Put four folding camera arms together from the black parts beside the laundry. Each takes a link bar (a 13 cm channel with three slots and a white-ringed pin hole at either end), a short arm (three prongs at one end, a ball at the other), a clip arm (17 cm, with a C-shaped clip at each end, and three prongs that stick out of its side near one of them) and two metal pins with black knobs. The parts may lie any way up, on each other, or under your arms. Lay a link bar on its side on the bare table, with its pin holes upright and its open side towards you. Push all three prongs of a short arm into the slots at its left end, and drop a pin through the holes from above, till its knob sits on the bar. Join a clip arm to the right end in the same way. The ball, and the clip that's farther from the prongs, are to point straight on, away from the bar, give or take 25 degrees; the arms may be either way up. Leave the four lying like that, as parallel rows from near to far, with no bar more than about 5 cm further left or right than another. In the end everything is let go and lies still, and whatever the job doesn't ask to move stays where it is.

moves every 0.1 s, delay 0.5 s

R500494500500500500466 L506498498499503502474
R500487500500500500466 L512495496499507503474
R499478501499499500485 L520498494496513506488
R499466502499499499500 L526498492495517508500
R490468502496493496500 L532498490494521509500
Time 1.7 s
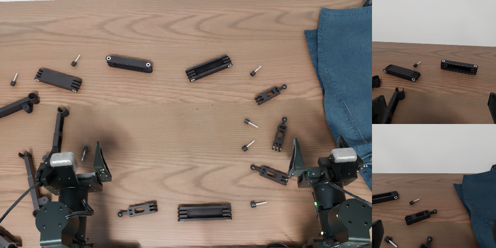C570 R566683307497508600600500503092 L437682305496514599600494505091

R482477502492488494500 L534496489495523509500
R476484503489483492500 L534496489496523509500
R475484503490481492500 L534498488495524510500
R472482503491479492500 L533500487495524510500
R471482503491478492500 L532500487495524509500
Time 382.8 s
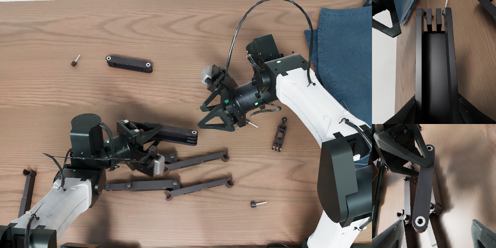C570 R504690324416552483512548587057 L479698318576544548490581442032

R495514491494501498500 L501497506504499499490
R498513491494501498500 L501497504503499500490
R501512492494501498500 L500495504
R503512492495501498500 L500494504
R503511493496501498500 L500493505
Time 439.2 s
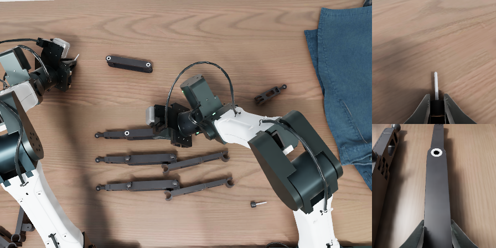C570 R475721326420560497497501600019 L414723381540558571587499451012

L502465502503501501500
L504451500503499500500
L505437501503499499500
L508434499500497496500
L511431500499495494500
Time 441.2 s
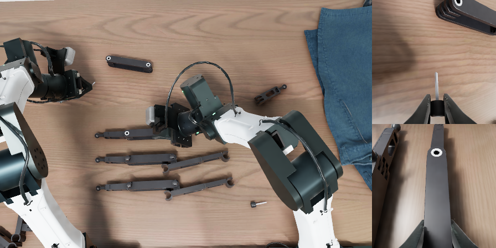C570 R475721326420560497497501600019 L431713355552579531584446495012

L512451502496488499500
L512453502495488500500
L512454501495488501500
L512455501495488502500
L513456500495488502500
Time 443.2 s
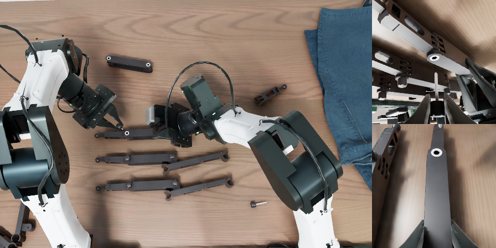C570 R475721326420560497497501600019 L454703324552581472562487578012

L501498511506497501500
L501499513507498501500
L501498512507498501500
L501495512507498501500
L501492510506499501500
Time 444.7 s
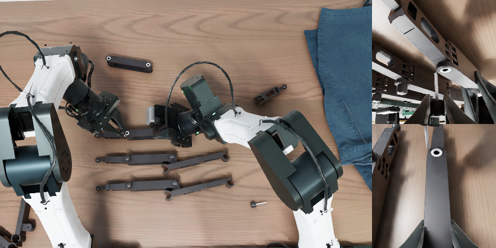C570 R475721326420560497497501600019 L455708322551581470555497584012

hold
hold
hold
hold
hold
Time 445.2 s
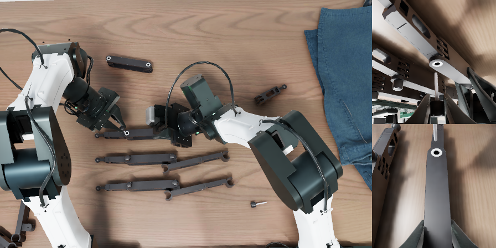C570 R475721326420560497497501600019 L456705324550582473555494584012

L501503500
L502505500498501499500
L503508500
L503509500497501499500
L502510499497501499500
L501510499497500499500
L501511498496500499500
L501511498496500499500
L500511498496500500500
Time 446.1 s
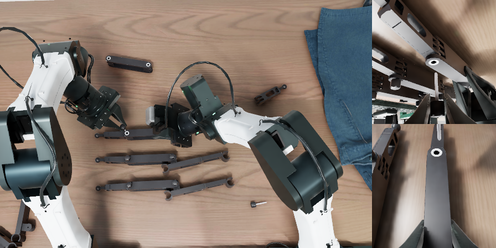C570 R475721326420560497497501600019 L456705324550582473555493583012

L500510498497500500500
L500507498
L500504499
L500503499
L500503499
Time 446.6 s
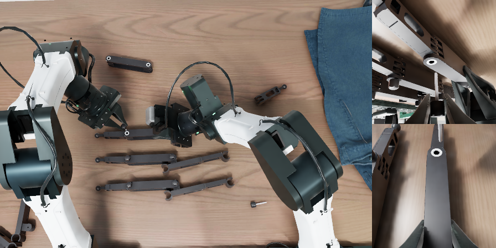C570 R475721326420560497497501600019 L457705324550582473555494583012

L500502499
L500501498
L500501498
L500501498
L500501498
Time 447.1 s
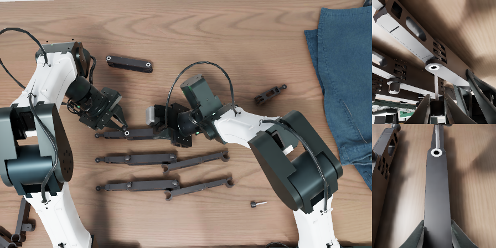C570 R475721326420560497497501600019 L457707324551581471555495583012

L500501498
hold
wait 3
L500502500499500500500
L499504500
L499506500498500500500
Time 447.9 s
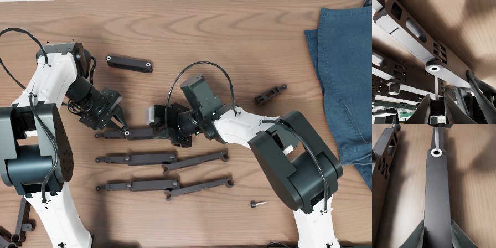C570 R475721326420560497497501600019 L457707324551581471555495583012

L499506501
L499506501498500500500
L499505502
L499506502498500500500
L499506502
L499504503
L499501503
L499499503
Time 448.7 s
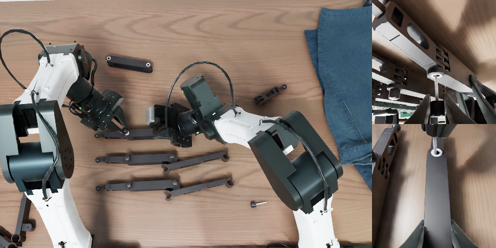C570 R475721326420560497497501600019 L457709324551581469555497583012

L499499503
L499499503
L499499503
L499498503
L499497502
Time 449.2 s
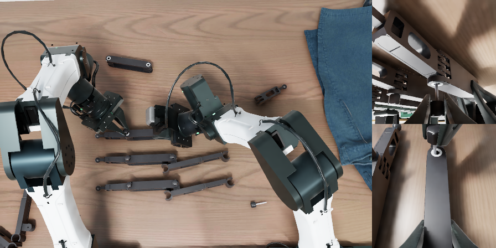C570 R475721325420560497497501600019 L457711323551580468555499583012

L499498501
hold
hold
L498503501499500500500
L498506501497500500500
L498510501497500500500
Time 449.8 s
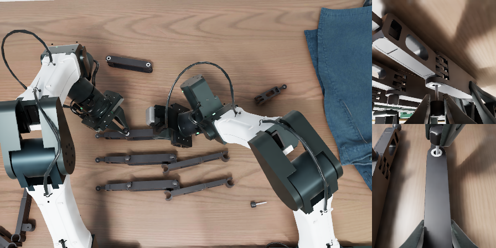C570 R475721325420560497497501600019 L457711324551580468555499583012

L499511501497500500500
L499508500
L499504501
L499503500
L499503500500500500516
L499503500500500500516
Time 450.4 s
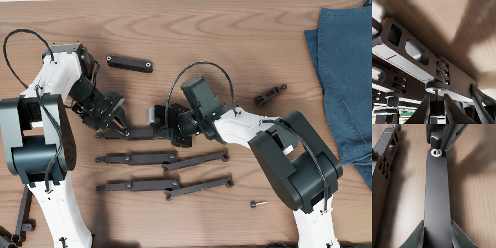C570 R475721325420560497497501600019 L457713324551579465555501583012

L500503500500500500509
L500502500
hold
hold
L500499499
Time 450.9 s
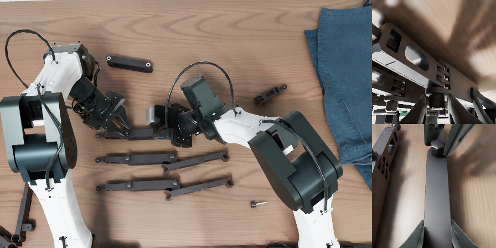C570 R475721325420560497497501600019 L457714324551578465555502583023

L500497499501500500500
L500495499
L500492498502500500500
L500492498
L500492498
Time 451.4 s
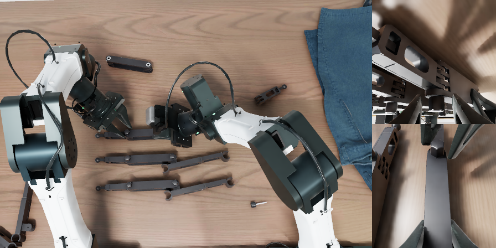C570 R475721325420560497497501600019 L457714324551578465555502583027

L500492498
L500492498
L500492499
L500493500
L500496500
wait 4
L499495503502500500500
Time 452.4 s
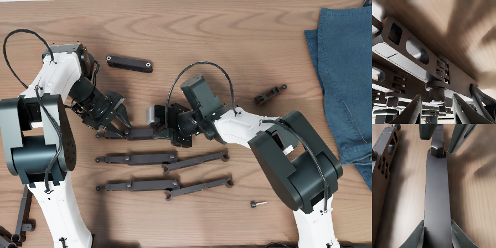C570 R475721325420560497497501600019 L457712324551579466555500583027

L497489506504500500500
L495480509505500501500
L494474511506500501500
L486468501505498501500
L479464488503496501500
L471474479506496502525
L467489474508497503525
L469500475508499503511
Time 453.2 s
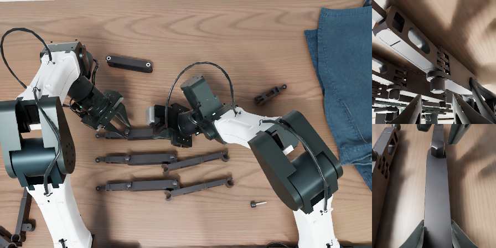C570 R475721325420560497497501600019 L457709324551580467555500584027

L467505477509500504500
L465507478510501505500
L466507480510502506500
L465507479509503507500
L464508478509503508500
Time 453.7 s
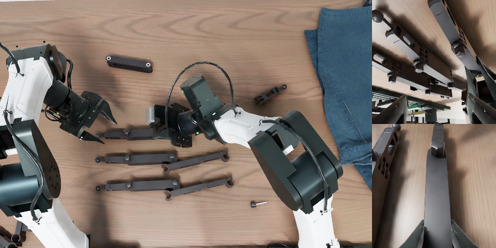C570 R475721325420560497497501600019 L448698317552582477549494587052

L465508478508502508500
L464507477508503508500
L463507477507503509500
L464507477506503509500
L464507476505504509500
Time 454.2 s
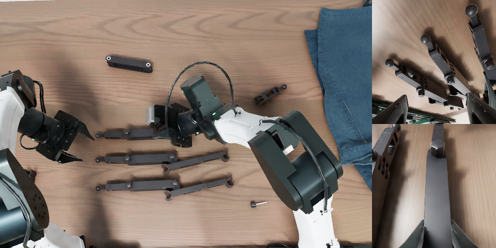C570 R475721325420560497497501600019 L435700308547587490546485587052

L464508475504504509500
L465508476503504509500
L465508475502504509500
L464508473501504509500
L465508474500505509500
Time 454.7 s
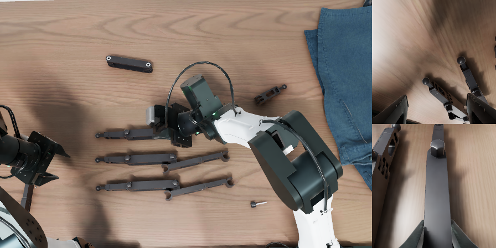C570 R475721325420560497497501600019 L421702298539592501546480587052

L465507473499505509500
L464507472499505509500
L466506473499505509500
L466506473498505509500
L465506472497505509500
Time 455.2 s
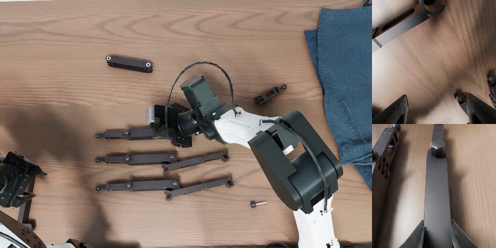C570 R475721325420560497497501600019 L407704289529595506546480587052

L466505473497505509500
L469505476496506508500
L473505480496507507500
L476504484496506506500
L478504487496506504500
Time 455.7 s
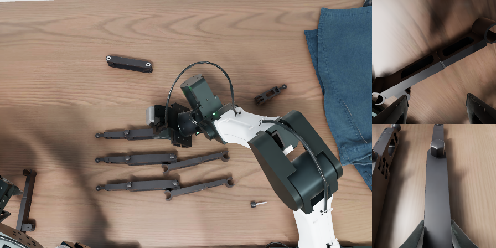C570 R475721325420560497497501600019 L394706279518598507548485586052

L481504490496505503500
L481504492497504503500
L481502494497503504500
L481502494497503504500
L481502494498503503500
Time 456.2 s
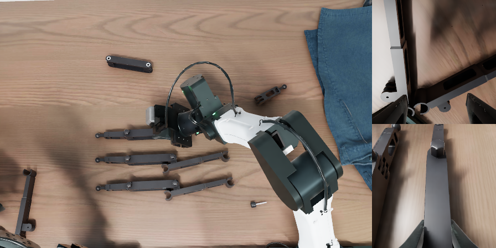C570 R475721326420560497497501600019 L385707271508600505552491585052

L482502494498502503500
L484502496498502502500
L486502498498502502500
L488502499
L489501499
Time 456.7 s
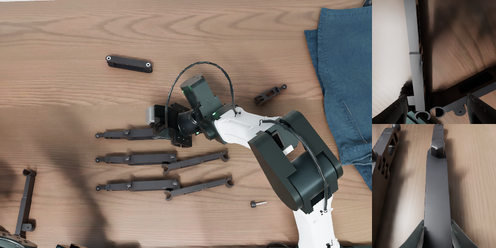C570 R475721326420560497497501600019 L381707268505600503555495583052

L489501499
L489501499
L492502499
L495501499
L498500500
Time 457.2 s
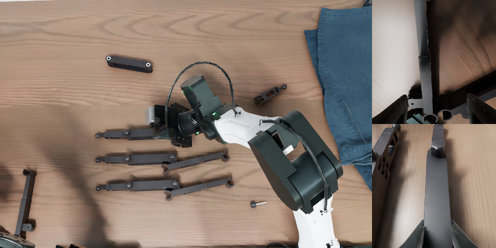C570 R475721326420560497497501600019 L379707267503600502557496582052

L498500500
hold
hold
hold
hold
